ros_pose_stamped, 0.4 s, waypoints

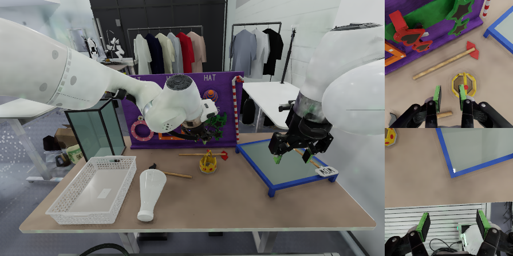R 322 -291 221, 18 0 -98, 0 -100 0, 76. L 550 -32 154, 49 -17 -85, -45 -89 -8, 30. Camera -74 -17 558, 88 2 -48, 1 -100 -4
right_pose: {position: {x: 0.3217, y: -0.2911, z: 0.2207}, orientation: {x: 0.996, y: 0.000, z: 0.089, w: 0.001}}
right_gripper: {position: 0.0758}
left_pose: {position: {x: 0.5497, y: -0.0321, z: 0.1543}, orientation: {x: 0.935, y: -0.233, z: 0.268, w: 0.026}}
left_gripper: {position: 0.0296}

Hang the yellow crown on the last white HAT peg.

right_pose: {position: {x: 0.3216, y: -0.2911, z: 0.2207}, orientation: {x: 0.996, y: 0.000, z: 0.089, w: 0.000}}
right_gripper: {position: 0.0763}
left_pose: {position: {x: 0.5404, y: -0.0634, z: 0.1496}, orientation: {x: 0.936, y: -0.235, z: 0.255, w: 0.061}}
left_gripper: {position: 0.0301}
